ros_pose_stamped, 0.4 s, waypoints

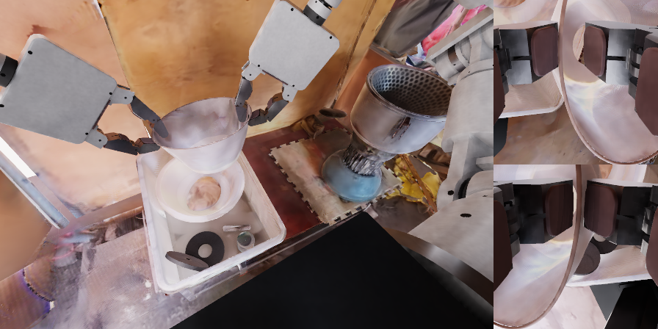R 498 -265 586, 25 40 -88, -47 -74 -47, 16. L 544 -35 578, 8 -61 -79, 18 -77 61, 24. Base. Head -29 48. Camera 54 -29 956, 58 -32 -75, -48 -88 0
right_pose: {position: {x: 0.4975, y: -0.2647, z: 0.5861}, orientation: {x: -0.931, y: 0.271, z: -0.068, w: 0.235}}
right_gripper: {position: 0.0155}
left_pose: {position: {x: 0.5444, y: -0.0354, z: 0.5778}, orientation: {x: 0.940, y: 0.098, z: 0.006, w: 0.326}}
left_gripper: {position: 0.0243}
base: {forward: 0.0000, left: 0.0000, turn_left: 0.000}
head: {pan: -0.504, tilt: 0.839}

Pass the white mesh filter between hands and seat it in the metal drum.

right_pose: {position: {x: 0.4979, y: -0.2617, z: 0.5884}, orientation: {x: -0.931, y: 0.270, z: -0.069, w: 0.237}}
left_pose: {position: {x: 0.5423, y: -0.0340, z: 0.5811}, orientation: {x: 0.940, y: 0.097, z: 0.005, w: 0.327}}
left_gripper: {position: 0.0403}
base: {forward: 0.0000, left: 0.0000, turn_left: -0.001}
head: {pan: -0.503, tilt: 0.840}
